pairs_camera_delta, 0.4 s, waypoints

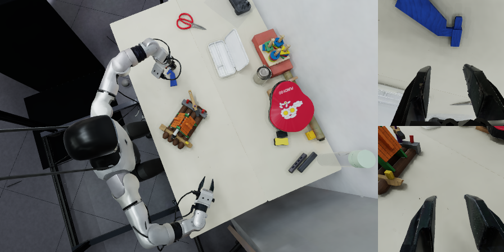R 82 231 893, 28 -80 53, 95 29 -5, 30. L -87 -299 1036, 18 -1 98, -76 -63 13, 37. Camera 1040, 0 -19 -98

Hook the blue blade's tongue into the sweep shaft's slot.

R: position x=+0 y=+0 z=+0 rotation rx=+0.0 ry=+0.1 rz=+0.1 grip=+1 | L: position x=-9 y=-5 z=+18 rotation rx=+2.6 ry=-0.6 rz=+1.8 grip=+1
